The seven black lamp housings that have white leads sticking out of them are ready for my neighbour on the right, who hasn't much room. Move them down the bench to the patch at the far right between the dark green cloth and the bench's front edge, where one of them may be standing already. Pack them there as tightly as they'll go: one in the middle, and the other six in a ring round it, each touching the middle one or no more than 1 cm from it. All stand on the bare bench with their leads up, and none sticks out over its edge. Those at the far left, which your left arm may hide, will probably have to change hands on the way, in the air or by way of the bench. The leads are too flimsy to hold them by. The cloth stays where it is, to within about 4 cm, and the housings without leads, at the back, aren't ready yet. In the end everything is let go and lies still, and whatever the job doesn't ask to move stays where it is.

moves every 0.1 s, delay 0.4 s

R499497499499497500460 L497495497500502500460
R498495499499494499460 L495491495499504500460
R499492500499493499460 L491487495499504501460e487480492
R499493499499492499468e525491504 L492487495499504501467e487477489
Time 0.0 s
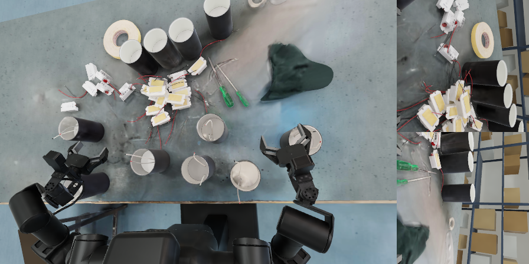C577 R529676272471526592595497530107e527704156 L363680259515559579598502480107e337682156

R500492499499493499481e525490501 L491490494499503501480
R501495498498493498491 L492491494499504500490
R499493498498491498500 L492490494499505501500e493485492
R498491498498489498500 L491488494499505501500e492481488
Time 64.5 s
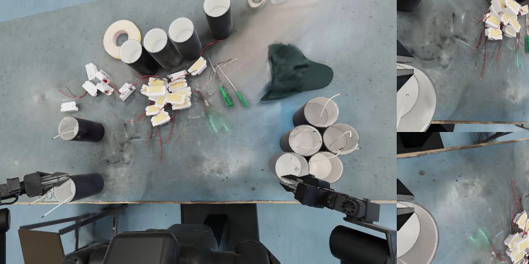C577 R534689226438576519528499596010e563653130 L331681224561576521532500405009e329631133

R499504500
R498502500
R498501499
hold
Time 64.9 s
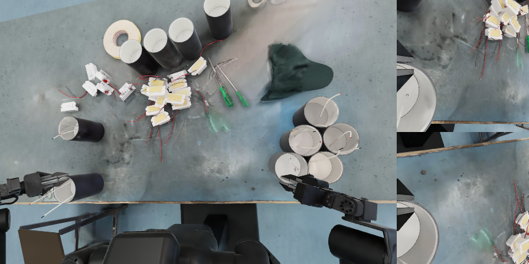C577 R534692226438576518528499596010e563653130 L331681224561576521532500405009e329631133

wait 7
L502500504e499500503
L509500515500501499492e494502510
L520501531501502498492e489504521
L533501545502503497492e485505532
L545501554502504496492e484507542
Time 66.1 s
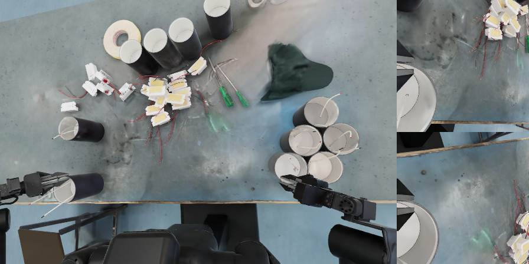C577 R534692226438576518528500596010e563653130 L331681224561576521533500405009e328631134

L557501558502505495492e484508551
L569501558502506495492e487509559
L580502554500507496492e491509565
L588502546499508498492e497509570
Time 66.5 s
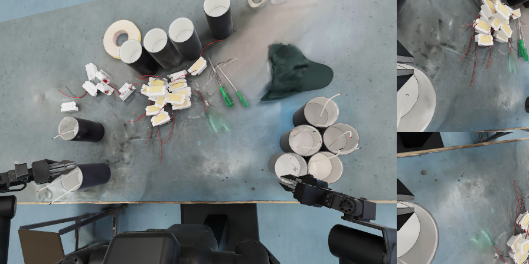C577 R534692226438576518528500596010e563653130 L341681239564574521531500405009e324633144

L594502537499509499492e504509572
L596503525500510500492e511508571
L595504513500510501492e518508568
L590505502499510503492e523507564
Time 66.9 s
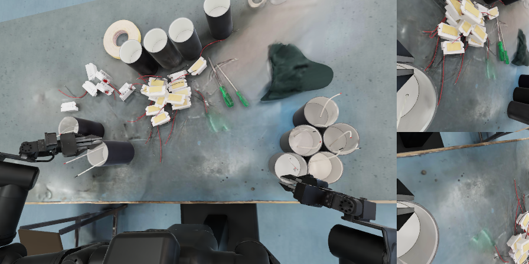C577 R534692226438576518528500596010e563653130 L375683264570570516523499403009e320637172

L583504494500510504492e527505559
L572503488501509504492e529504550
L560503485501508504492e528503541
L547502485502507504492e525502533
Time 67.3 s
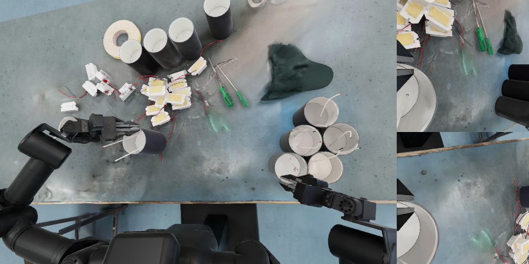C577 R534692226438576518528500596010e563653130 L409684272570571507512498401009e324640197

L534501487502506503492e520501524
L520500492501504502492e512500514
L508499498e505500506
L502499501
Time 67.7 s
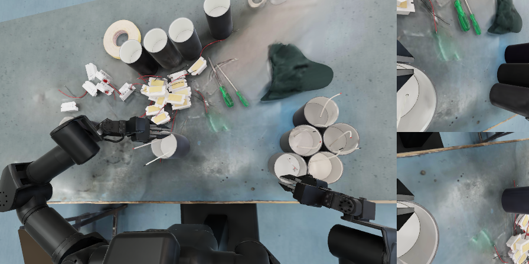C577 R534692226438576518528500596010e563653130 L438687266565576499500498400009e335641217

hold
hold
hold
L500502501
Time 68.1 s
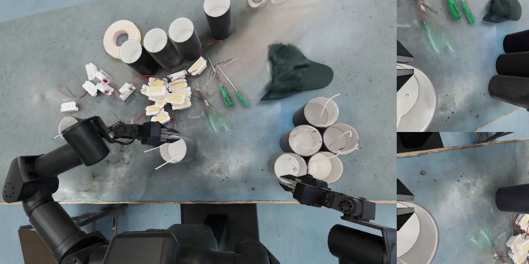C577 R534692226438576518528500596010e563653130 L443687264564577497496499400009e340642222

L500504501
L500505501
L500506500
L500505500
L500505500
L500505500
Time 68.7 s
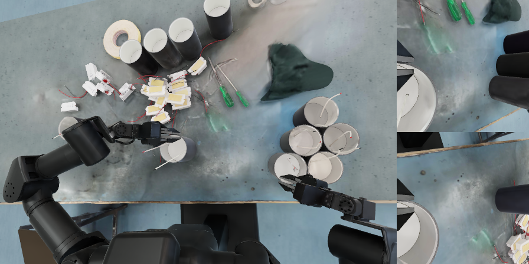C577 R534692226438576518528500596010e563653130 L443688264564577497496499400009e340642222

L500506500
L500506500
L499506500
L499505501
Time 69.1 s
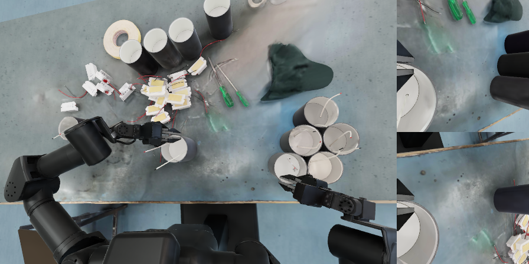C577 R534692226438576518528500596010e563653130 L443689264564577497496499400009e340643222

L500504501
L500502500
hold
hold
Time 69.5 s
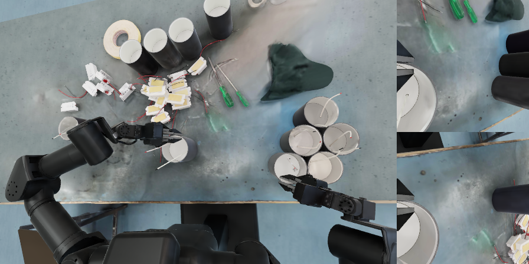C577 R534692226438576518528500596010e563653130 L443691264564577497496499400009e340644222

hold
L500501500500500500528
L500501500500500500528
L500501500500500500522
L500501500500500500507
hold
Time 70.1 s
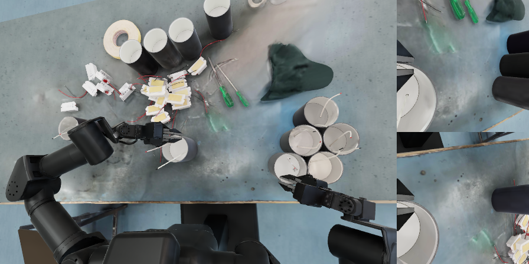C577 R534692226438576518528500596010e563653130 L443692264564577497496499400014e340644222

hold
hold
hold
L499495500
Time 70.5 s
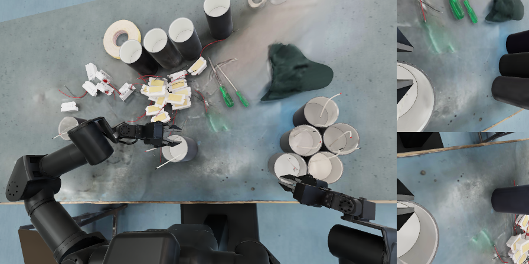C577 R534692226438576518528500596010e563653130 L444692264564577497496500400036e340644222

L499489500
L500484501
L500483501
L500489500
L500489500
L500486499
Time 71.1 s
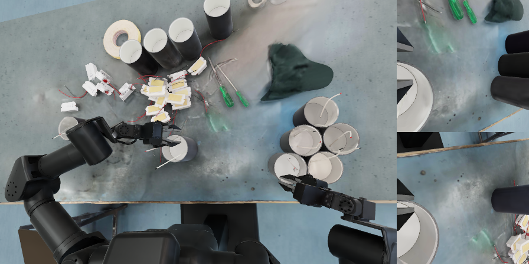C577 R534692226438576518528500596010e563653130 L443689264564577497496499400036e340643222

L501483500
L501483500
L500489500
L500495501
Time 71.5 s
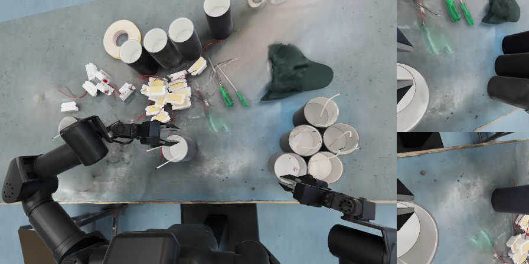C577 R534692226438576518528500596010e563653130 L443685264564577497497499400036e340641222

hold
hold
hold
L497499503500499500500e499498499
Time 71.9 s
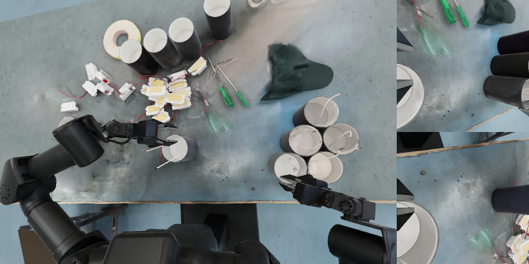C577 R534692226438576518528500596010e563653130 L443680264564577497496500400036e340639222

L487499513500497501500e496494496
L473500526500494502500e491489491
L457500538500490502500e487485486
L440499546500487502500e484483480
L423496550501485502500e482481475
L408493549501483502500e481482471
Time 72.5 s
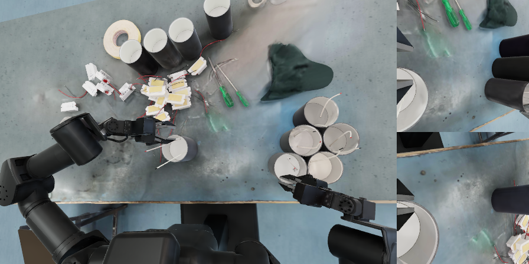C577 R534692226438576518528500596010e563653130 L440680268564577499499499400036e339637221

L393490543502482502500e481485467
L383489533502481501500e481488464
L377490520502481500500e482493462
L377493505502482500500e484499462
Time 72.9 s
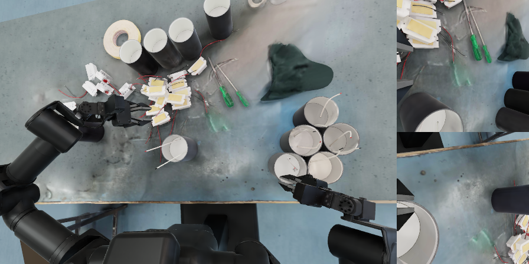C577 R534692226438576518528500596010e563653130 L414678286561578510517500401036e332630213

L382497491502483499500e486504463
L393502480501485498500e489507467
L407508472500487498500e491510471
L424512470499489498500e494512476
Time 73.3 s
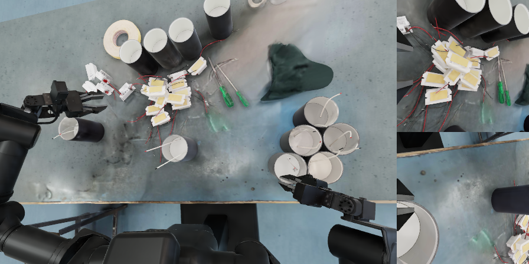C577 R534692226438576518528500596010e563653130 L366674297556579527540503409036e325626199

L442513471499492498500e496511481
L460512477499495498500e497509487
L477508486499497499500e499506492
L491503494e499502496
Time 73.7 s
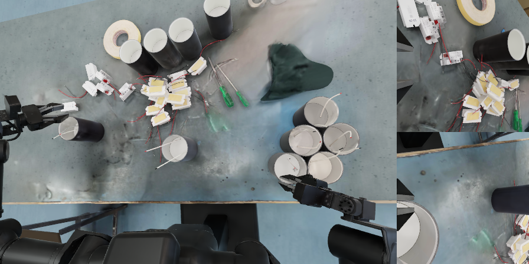C577 R534692226438576518528500596010e563653130 L325676288551577538557502418036e321629186

hold
hold
hold
hold
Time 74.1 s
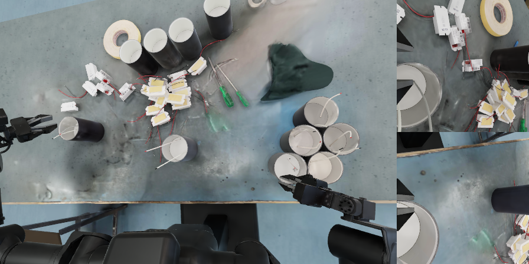C577 R534692226438576518528500596010e563653130 L310680280550577540563500422036e320633181

R500500500500500500528
R500500500500500500528
R500500501500500500522
R500500501500500500506
hold
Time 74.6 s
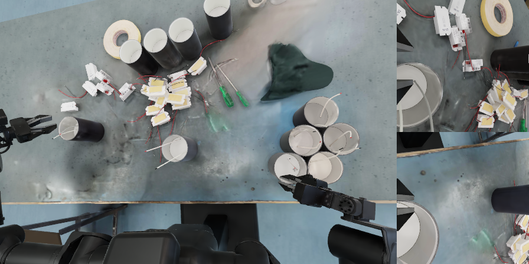C577 R534692226438576518528500596012e563653130 L310680280550577540563500422036e320633181

hold
hold
R499478500
R499456500
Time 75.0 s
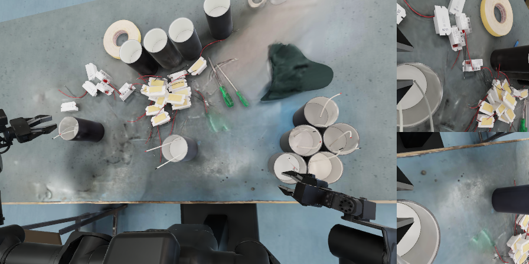C577 R534692226438576518528500596036e563652130 L310680280550577540563500422036e320633181

R492452506
R485457511501498499500
R478467513501496499500
R476476516502496498500
R473482516501496499500
R472484516501496499500
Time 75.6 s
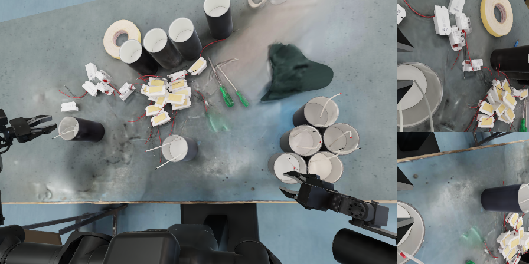C577 R532677227437576518528501596036e566651134 L310680280550577540563500422036e320633181

R471487516501496499500
R470488516501496499500
R470491516501496500500
R470493516501497500500
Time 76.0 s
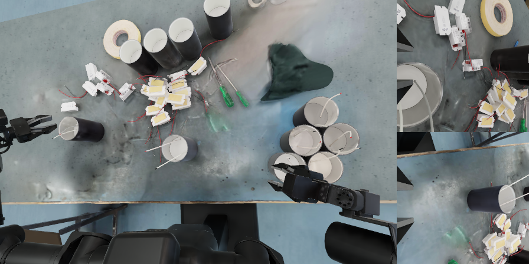C577 R522668234437576515525501597036e574648147 L310680280550577540563500422036e320633181

R470496515500498500500
R469497515500497499500
R469499514
R468500513
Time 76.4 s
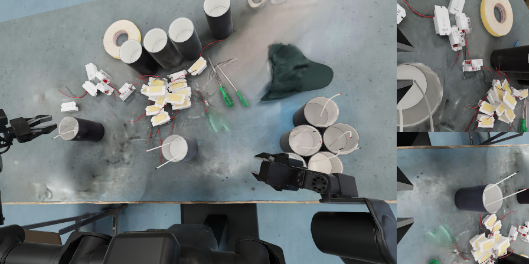C577 R510664241436576514521500598036e580643164 L310680280550577540563500422036e320633181

R468501512499500500500
R468502512499501500500
R468504511500502500500
R468506510500502500500
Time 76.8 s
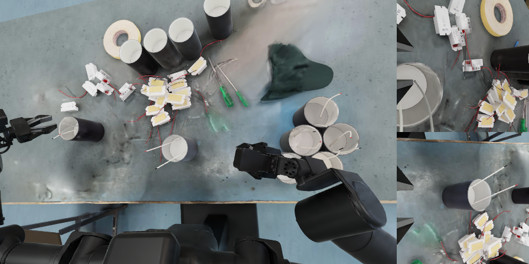C577 R497663247436576513519499598036e582635180 L310680280550577540563500422036e320633181

R467507508499502500500
R467509508499503500500
R468511507499503500500
R468513506498503499500
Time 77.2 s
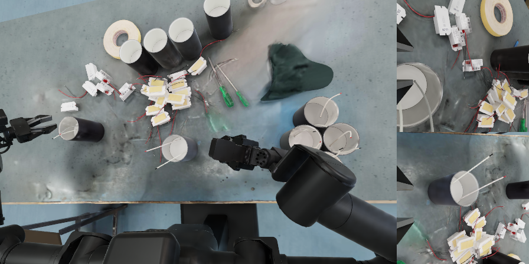C577 R483663253437576515522499598036e579627195 L310680280550577540563500422036e320633181

R469516506498503499500
R469517506499503500500
R482512502
R486512500499501500500
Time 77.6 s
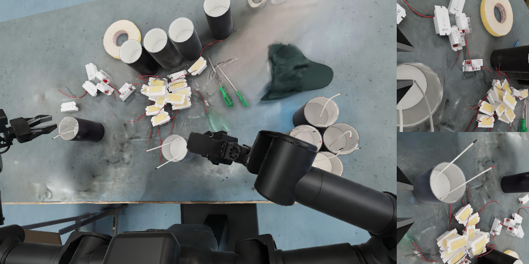C577 R470667257438576518527499596036e574621208 L310680280550577540563500422036e320633181

R483512504499503500500
R482514501
R490508500
R492507500499501500500
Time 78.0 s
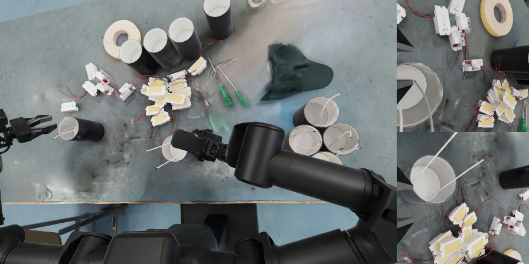C577 R460672259439576521531499595036e567618218 L310680280550577540563500422036e320633181

R491508502
R491509500499501500500
R493507500
R494505499
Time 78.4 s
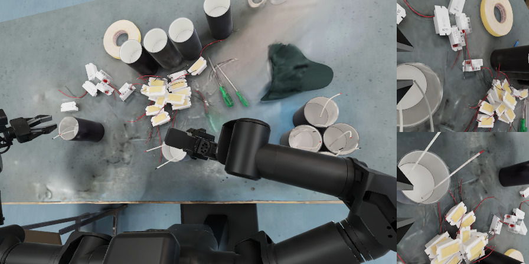C577 R454675261439576522534499594036e563618224 L310680280550577540563500422036e320633181

R495505500499501501500
R496505500
R496505499
R495505500500501500500
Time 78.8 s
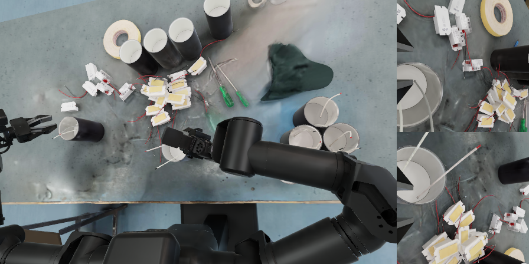C577 R451678261440576523534499594036e561618227 L310680280550577540563500422036e320633181

R497504500
R499502498
hold
hold
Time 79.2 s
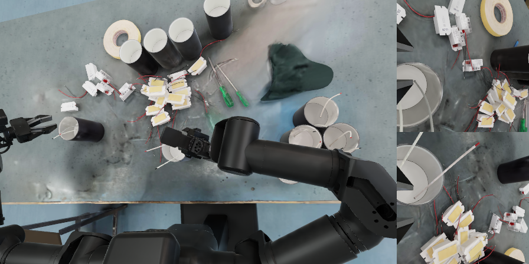C577 R449679262439576524536499593036e560619228 L310680280550577540563500422036e320633181

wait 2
R497505500 L502505502
R494510501 L504509504
R494512502 L505512504
R494510502 L505511503
R495509502 L504510503
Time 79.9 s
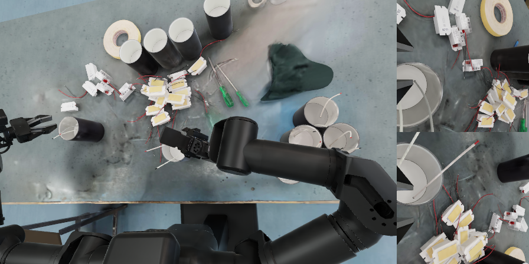C577 R449680262439576524536500593036e559619229 L311680280550576540563500422036e320633181

R496509502 L504508503
R497507502 L502507503
R497506502 L502506502
R497506502 L502506502
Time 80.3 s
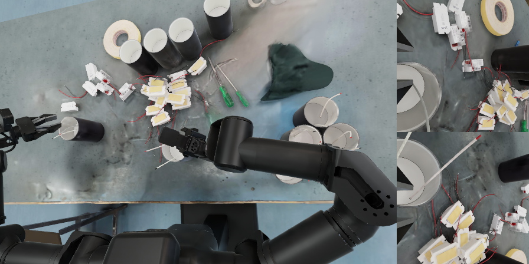C577 R446684262439576524536500593036e557620231 L312684281550577540563500422036e320633182

R497506501 L503506502
R497505501 L503506502
R497505502 L502505502
R498505502 L502505502
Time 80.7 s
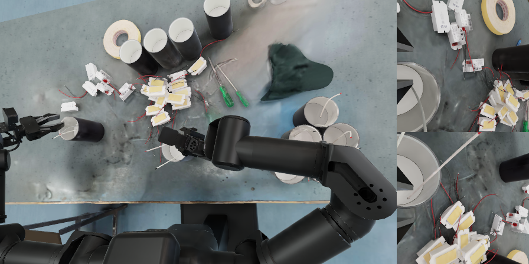C577 R445686263439576524536500593036e556622233 L313686282550577540563500422036e320633183

R498505501 L501505502
R498504501 L501505502
R498504501 L501505502
R498504502 L501505502
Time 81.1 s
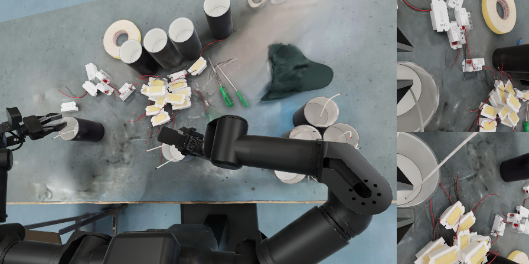C577 R444688263439576523536500593036e555622234 L314688283550577540563500422036e320633183

R498505501 L501505501
R498505501 L501504501
R498505501 L502504502
R498504502 L503505502
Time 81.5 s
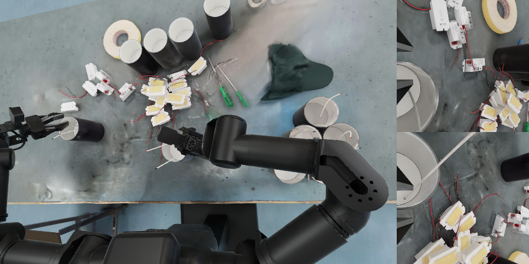C577 R443690264439576523536500593036e554623235 L315690284550577540563500422036e320632184

R498503501 L502504501
L500502500
L500501501
hold
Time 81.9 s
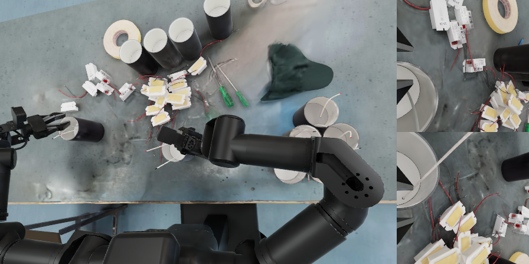C577 R442691264439576523536500593036e553624235 L316691284550577540563500422036e320632185

hold
hold
R500500501500500500464 L499500501500500500464
R500500501500500500464 L500500500500500500464
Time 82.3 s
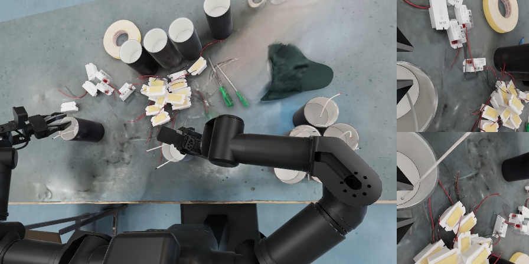C577 R442692264440576523536500593036e553624236 L316692284550577540563499422036e320632185

R500500500500500500477 L500501500500500500477
R500500499500500500492 L500500500500500500492
R500500499500500500492 L500500500500500500492
R500500499500500500492 L500501500500500500492
R500494499 L500495500
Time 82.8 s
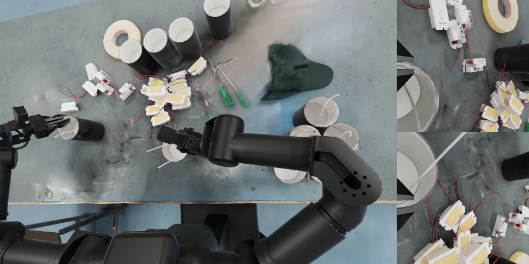C577 R442692264440576524536500593010e553624236 L316692285550577540563500422009e320632185

R500488499 L500488500
R500483500 L500483500
R498480502 L501481502
R499480502 L501481502
R499480502 L501481502
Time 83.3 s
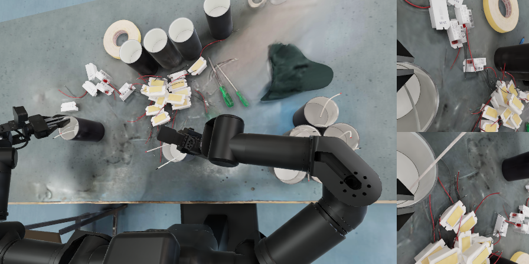C577 R442692264440577523536500593010e553624236 L316691284550577539563499422009e320632185

R499479503 L501480502
R499483503 L501483502
R499489503 L501490502
R500494502 L501495501
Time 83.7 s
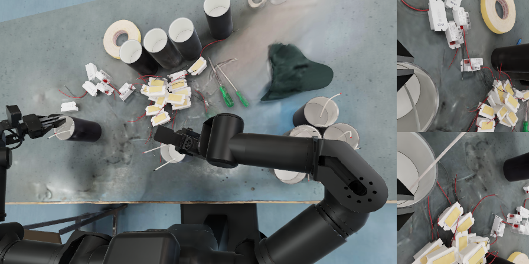C577 R442686263440577523536500593010e553621235 L316686284550577539563499422009e320631184

R500495502 L501497501
R499495502 L501497501
R499495502 L501497501
R499495502 L501497501
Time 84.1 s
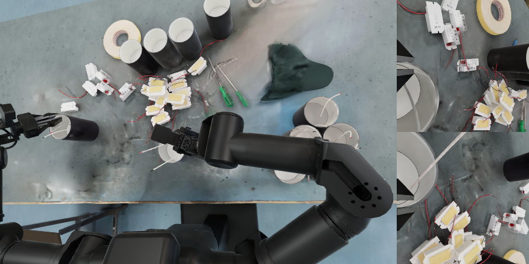C577 R442682264440577523536500593010e553618235 L316682284550577540563499422009e320631184

R499495501 L500497501
R499495501 L500497501
R500497501 L500497501
R500497501 L501497501
R499497501 L501497501
R499497501 L501497501
R500497501 L501497501
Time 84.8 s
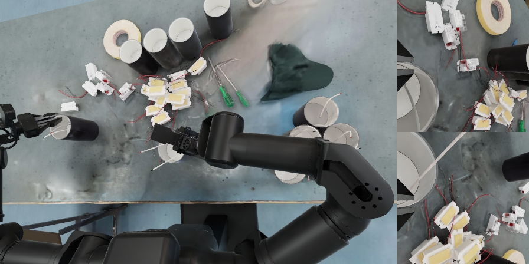C577 R442682264440577523536500593010e553618234 L316682284550577540563499422009e320631184

R500497501 L501497501
R499497501 L500498500
R499497501
R500497501
R500497501
R514497502
R528497503500499500492
R535498504
R535498503
R535499502500499500492
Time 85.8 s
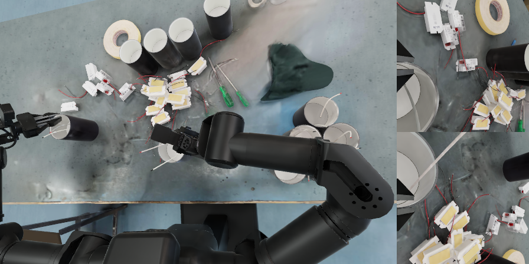C577 R444682264440576523536500593010e555619232 L316681285550577540563500422009e320631184

R535498502
R535498502
R535498503500499501492
R535499502
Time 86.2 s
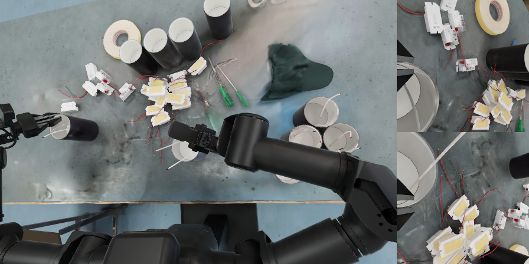C577 R457681265440577522534500594010e564621224 L316681285550577540563500422009e320631184

R535499502
R534499502501500500492
R534499503
R534499502500499500492
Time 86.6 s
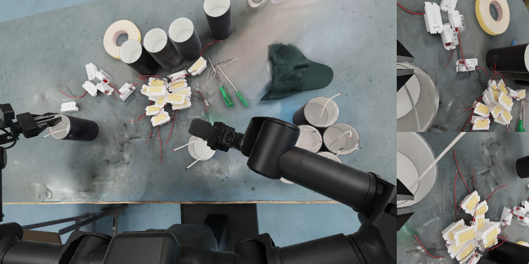C577 R471681266439577521532500595010e572624212 L316681285550577540563500422009e320631183

R535499502
R535499503
R535498503500500501492
R534499503
